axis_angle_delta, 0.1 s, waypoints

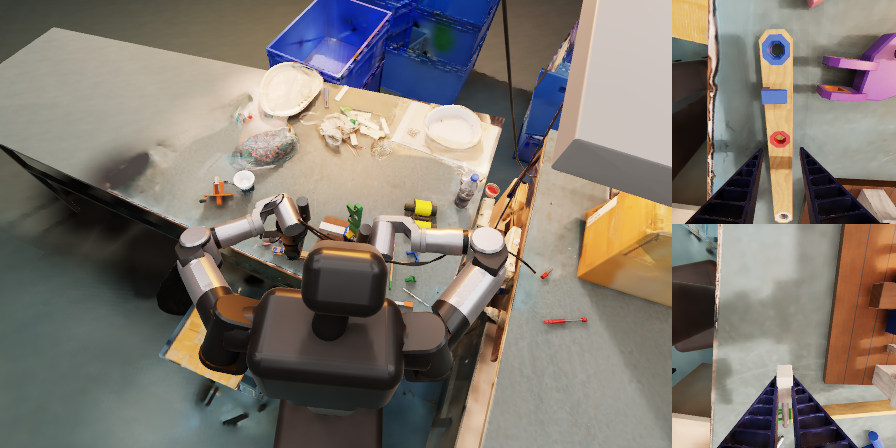R 293 -108 59, 2 13 -99, 99 -14 0, 14. L 363 141 20, 0 -1 -100, 100 -9 0, 38. Camera -172 -22 1221, 49 3 -87, 8 -100 1

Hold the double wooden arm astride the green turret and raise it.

right position: 0.1 0.0 0.1; rotation: -0.31 -0.41 0.86 0.2; gripper: 0.0
left position: 0.0 0.1 -0.4; rotation: 0.94 -0.25 -0.22 0.5; gripper: 3.8
